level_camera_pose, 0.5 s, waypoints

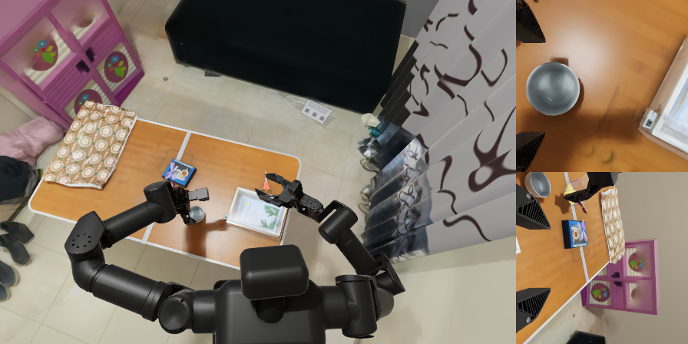R 23 1075 417, -79 32 53, 56 1 83, 69. L -280 1238 342, 14 99 3, 19 0 -98, 98. Camera 1317, 1 92 39, 100 -1 0
R506769354421532553556501583069 L430810336514599503519500402098

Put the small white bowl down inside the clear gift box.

R506769354421532553556501583070 L431821335514599502519499402058
